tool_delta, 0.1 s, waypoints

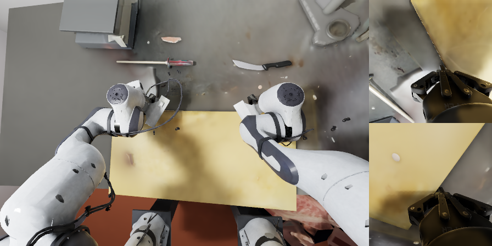R 236 807 115, 0 100 3, -52 -3 86, 0. L -263 809 131, -1 100 3, -50 2 -86, 0. Camera 833, -11 99 6, 99 11 0

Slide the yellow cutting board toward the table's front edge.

R508489502502501500500 L514522503498501500500
